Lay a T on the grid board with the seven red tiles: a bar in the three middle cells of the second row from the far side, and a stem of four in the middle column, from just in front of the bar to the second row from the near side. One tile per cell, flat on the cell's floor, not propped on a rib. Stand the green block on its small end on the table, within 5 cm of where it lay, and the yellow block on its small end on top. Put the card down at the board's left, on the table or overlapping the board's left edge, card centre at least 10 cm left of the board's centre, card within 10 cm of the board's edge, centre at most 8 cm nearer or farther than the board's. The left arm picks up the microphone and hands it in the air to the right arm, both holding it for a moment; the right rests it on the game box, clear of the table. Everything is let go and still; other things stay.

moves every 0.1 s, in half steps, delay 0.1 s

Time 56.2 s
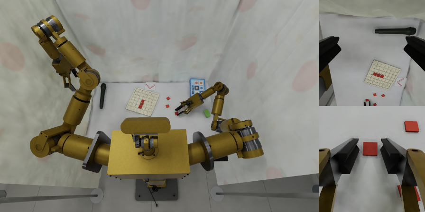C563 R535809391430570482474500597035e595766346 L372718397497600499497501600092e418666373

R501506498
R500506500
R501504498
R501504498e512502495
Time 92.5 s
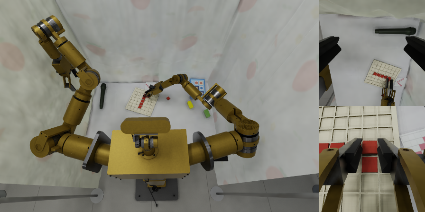C563 R469808434438576517534507594024e577733372 L372718397497600499497501600092e418666373

hold
R500500500502500501514
R500500500502500501512
R500500500500500500508
hold
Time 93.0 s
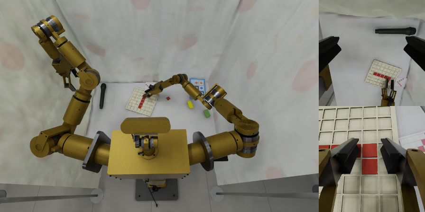C563 R468807434437576517534507594035e577734372 L372718397497600499497501600092e418666373

hold
hold
R500490500
R500480500
R511468499
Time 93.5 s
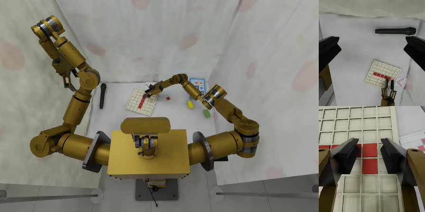C563 R468806434437576517534507594035e578734372 L372718397497600499497501600092e418666373

R521460498
R518476503
R507494504
hold
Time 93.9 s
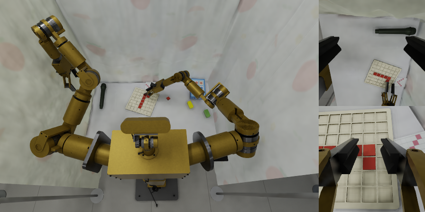C563 R471800434437576518534506594035e582733374 L372718397497600499497501600092e418666373

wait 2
R497502497e499504498
R484506485501500504500e497518489
R471508470501500511500e501540475
R465512458500500515500e499560460
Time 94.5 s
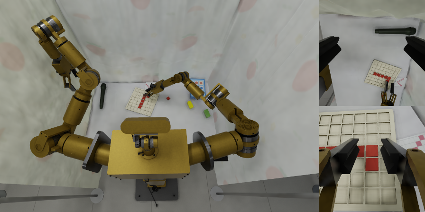C563 R469801432436574518533506594035e582736372 L372718397497600499497501600092e418666373

R462514453499504518500e500572446
R466512452499508523500e504582430
R481510459501512523500e509588415
R502508471501520523500e511588401
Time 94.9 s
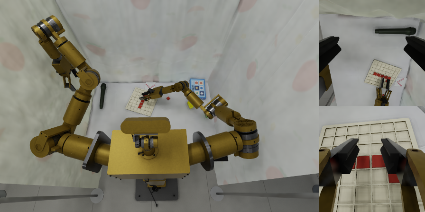C563 R462801424426564522536510593035e583751360 L372718397497600499497501600092e418666373

R527512481502526521500e514584389
R556514494503530518500e517576380
R584520504505532512500e517564374
R610524510506536508500e520552372
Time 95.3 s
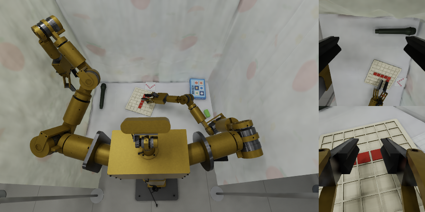C563 R469801424424551540552512584035e586767337 L372718397497600499497501600092e418666373

R629528509505538504500e524540371
R641530505507536498500e524528380
R642528499508532494500e521516387
R634526492505528491500e519508403
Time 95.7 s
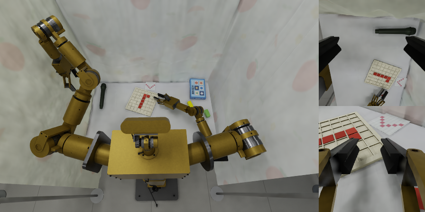C563 R497804428437546563573508568035e590775312 L372718397497600499497501600092e418666373

R614520488505522491500e515502421
R587512489505516491500e512500441
R551510490502510494500e506498466
R518504495e503500489
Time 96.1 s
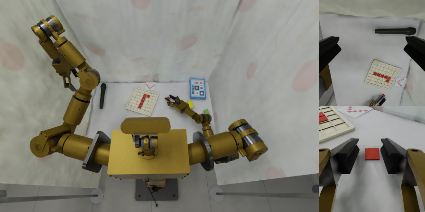C563 R518807426450547573582500557035e593776297 L372718397497600499497501600092e418666373

hold
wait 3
R498500501
R498504501500498500500
hold
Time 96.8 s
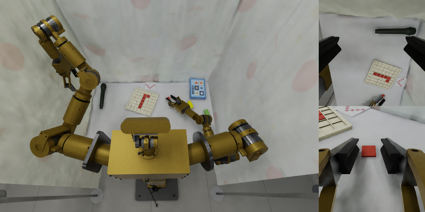C563 R519807426451547573583500556035e594776296 L372718397497600499497501600092e418666373

R500504500500498500500
R498504499
R498506501500498500500
R498506501
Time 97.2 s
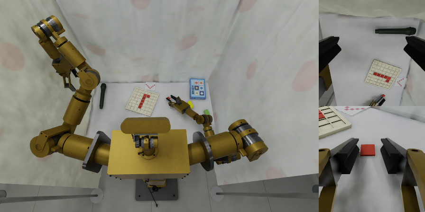C563 R520808426450546573582500557035e596776296 L372718397497600499497501600092e418666373

R500506500
hold
R500502500
R500504500
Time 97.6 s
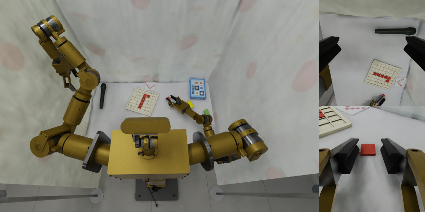C563 R519809427449546573582500557035e596776297 L372718397497600499497501600092e418666373

R500504500
R500504500
R500504500
R500504500
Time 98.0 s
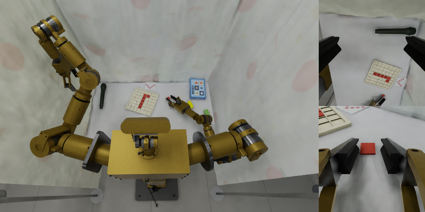C563 R519809427449546573582500557035e597776297 L372718397497600499497501600092e418666373

R500504500
R500504500e490500497
R500504500e490500497
R500504500
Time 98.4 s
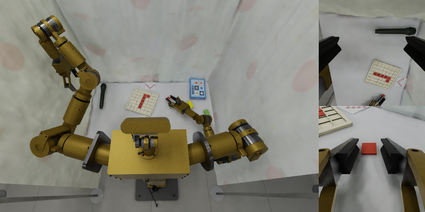C563 R519810426449546573582500558035e596776297 L372718397497600499497501600092e418666373

R500504500
R500504500
R500504500
R500506500
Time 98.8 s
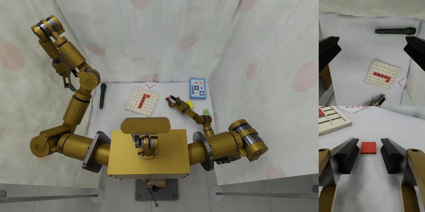C563 R519810427449546573582500557035e596776296 L372718397497600499497501600092e418666373

R500506500
R500500500
R500500500
hold
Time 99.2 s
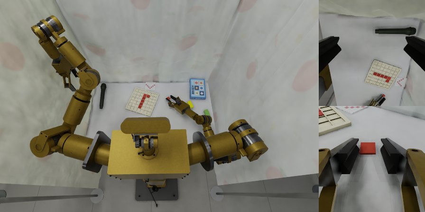C563 R519810427449546573582500557035e596776296 L372718397497600499497501600092e418666373

hold
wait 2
R500500500500500500485
R500500500500500500485
R500500500500500500490
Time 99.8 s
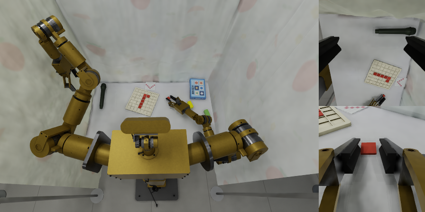C563 R519810427449546573582500557027e596776296 L372718397497600499497501600092e418666373

hold
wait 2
R500490500500500500506
R500480500
R487462502
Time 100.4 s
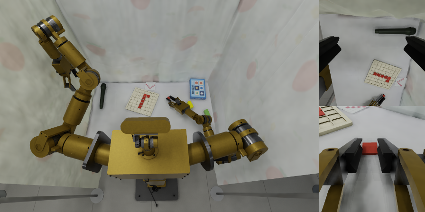C563 R519810426449546573582500557024e595776297 L372718397497600499497501600092e418666373

R473450507
R479464506
R493484504
R499496502
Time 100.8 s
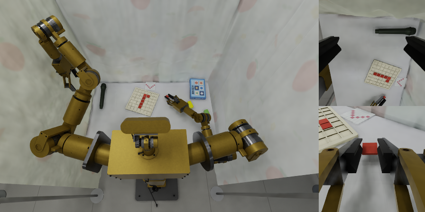C563 R515803427449546573582500557024e590776297 L372718397497600499497501600092e418666373

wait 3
R494500500e501500504
R470500503499494504500e496500520
R436500506496486505500e490500541
R412498509494482507500e485498562
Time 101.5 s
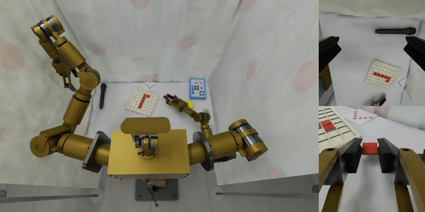C563 R511804427446546571580502560024e589775300 L372718397497600499497501600092e418666373

R391492509494478507500e483494578
R379490507494474507500e481488590
R372486503494470505500e478480602
R377488501494468500500e478472608
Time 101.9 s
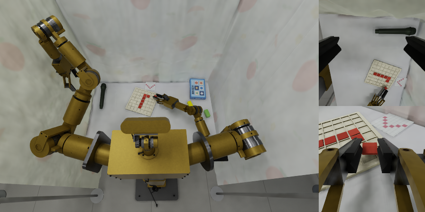C563 R487804427433547557568510573024e585773317 L372718397497600499497501600092e418666373

R388488498495468496500e477462612
R404488500495470494500e479452613
R423490506497472491500e479442611
R446494513498476487500e481434605
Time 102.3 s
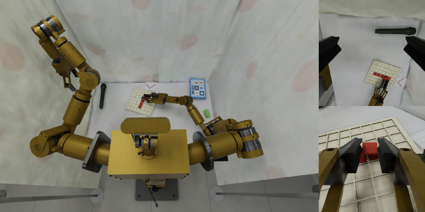C563 R464804425423552537549513586024e581765339 L372718397497600499497501600092e418666373

R466494521498480485500e483428597
R487496529499484483500e486426588
R504494537501488484500e488428574
R513492539501492484500e492434560
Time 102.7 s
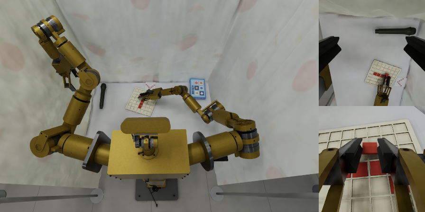C563 R458805428425562524538510592024e578752358 L372718397497600499497501600092e418666373

R518492539502496486500e494444548
R516490532502498492500e497458532
R511494520501498496500e499476518
R505498510e496488507
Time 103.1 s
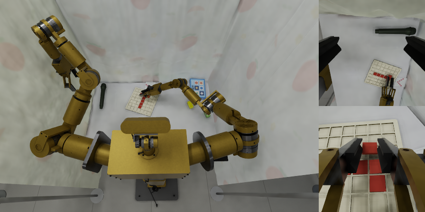C563 R461804434430568522536507593024e577742367 L372718397497600499497501600092e418666373

hold
hold
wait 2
R499506502e496498501
R499520504e490498497
